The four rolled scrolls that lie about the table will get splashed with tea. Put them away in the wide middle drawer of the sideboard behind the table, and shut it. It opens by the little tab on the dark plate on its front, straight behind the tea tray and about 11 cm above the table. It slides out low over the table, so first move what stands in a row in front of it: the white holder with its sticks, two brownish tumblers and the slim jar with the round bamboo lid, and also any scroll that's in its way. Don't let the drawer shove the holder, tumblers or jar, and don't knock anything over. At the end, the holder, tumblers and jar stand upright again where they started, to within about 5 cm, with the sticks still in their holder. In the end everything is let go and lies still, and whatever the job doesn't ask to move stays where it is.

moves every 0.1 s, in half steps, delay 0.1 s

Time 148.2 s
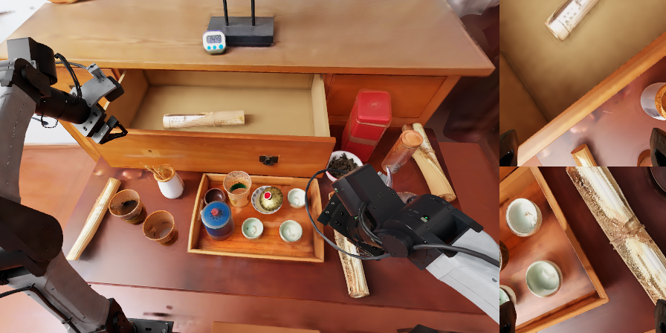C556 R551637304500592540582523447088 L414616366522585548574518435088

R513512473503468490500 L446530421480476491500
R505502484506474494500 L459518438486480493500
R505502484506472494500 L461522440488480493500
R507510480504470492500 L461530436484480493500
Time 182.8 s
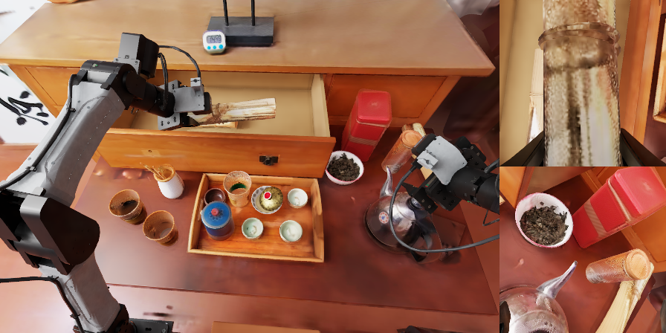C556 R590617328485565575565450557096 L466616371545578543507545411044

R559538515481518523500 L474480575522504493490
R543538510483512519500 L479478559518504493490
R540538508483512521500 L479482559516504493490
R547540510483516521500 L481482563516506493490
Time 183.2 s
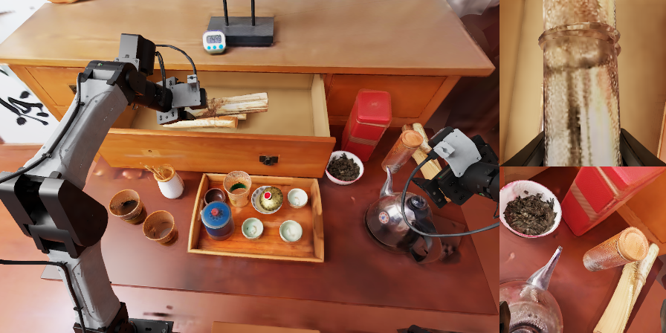C556 R599620331486568572574458553096 L462621381544577546508548413044

R557546513481520523500 L476488573516504493490
R540544506483514521500 L481486555514504493490
R540546504485516521500 L478496549510506495490
R544548506485518521500 L479496551510506495490
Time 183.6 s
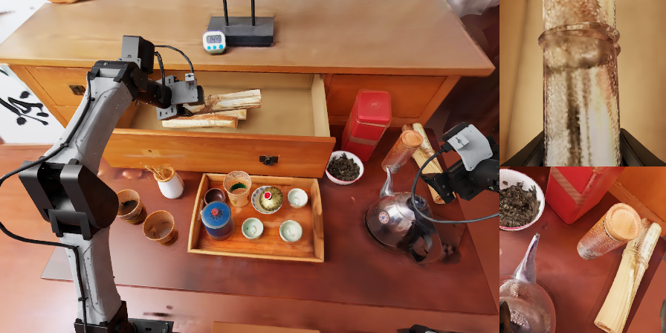C556 R608624334489571570582467547096 L457627390543577547509548413044

R555554509483522523500 L473504559510506495490
R542548508485516519500 L476500543510506495490
R542550506487516519500 L476510531510506495490
R546552508487520517500 L477514523512506495490
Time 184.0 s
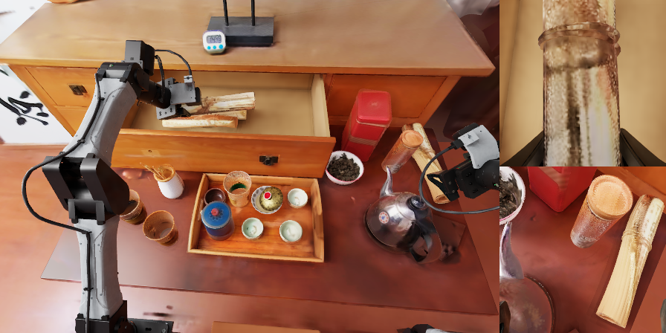C556 R615629336490574567589476539096 L453635397541579546509546412044

R555562509485524519500 L473530519510506495490
R540558504487518517500 L476522507506506496490
R544562500487520517500 L478516505508506496490
R548566502487524517500 L480520509512506495490
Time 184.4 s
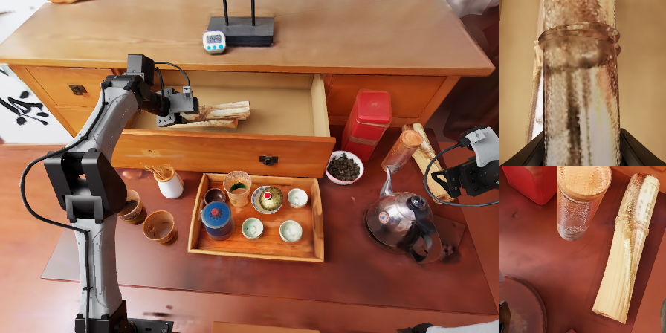C556 R622635338492575565594483531096 L449646400540579546509546412044

R556578501483528519500 L476534505510506495490
R542568496483522517500 L480504503512506493490
R544570496485522517500 L479494511512504495490
R546568498487524515500 L475494519512502499490
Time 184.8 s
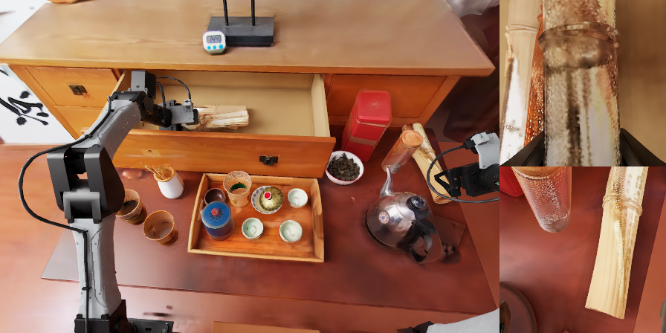C556 R630642339494578563598491520096 L448657401543578545509546412044

R546574498487524515500 L475498527512502501490
R534568492487520515500 L477504525510502501490
R528558491489516513500 L480512531508500500490
R524552491489514511500 L480514537508500502490
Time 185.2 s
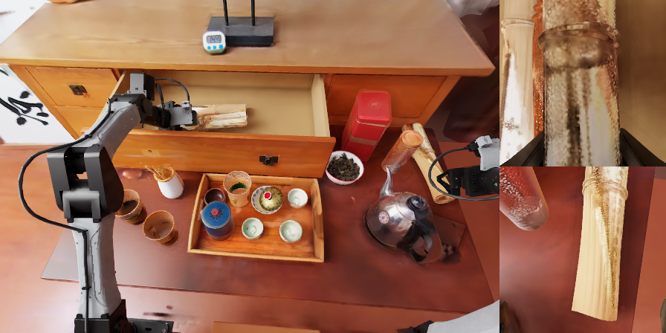C556 R636649341497579561600496509096 L446659402543577546508548413044

R524550491489512511500 L480508541508500502490
R520548491490510509500 L480488539512500501490
R513540489490506507500 L484484535510500499490
R507534488490504507500 L484488531508500500490
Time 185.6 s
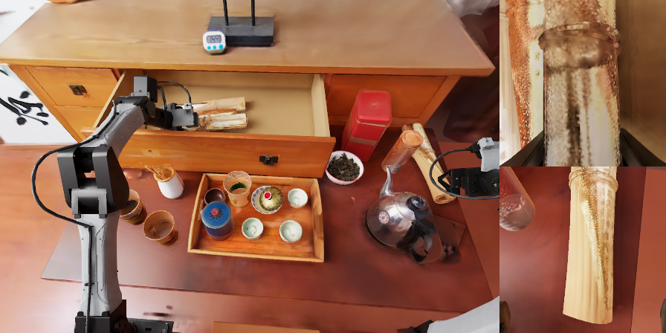C556 R638652341499580560600499504096 L446663405543578546508548413044

R503532486492502506500 L484490533508500500490
R503532486492502506500 L485492527508500500490
R501532486490502507500 L485496525506500500490
R501532486490500507500 L485498525
